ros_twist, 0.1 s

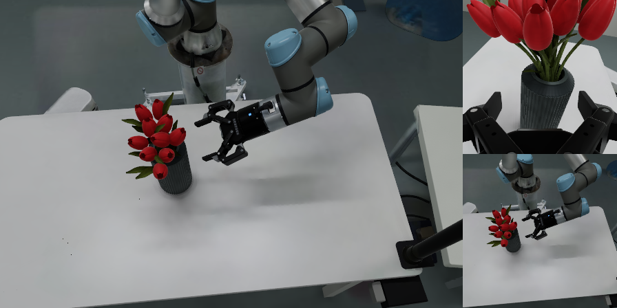R 496 248 222, 51 -76 -40, -79 -60 11, 88. Camera 871 486 987, -43 -18 -88, -40 92 1

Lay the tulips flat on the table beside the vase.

twist: {linear: {x: 0.000, y: 0.000, z: 0.000}, angular: {x: -0.01, y: 0.01, z: 0.03}}
gripper: {position: 0.088}
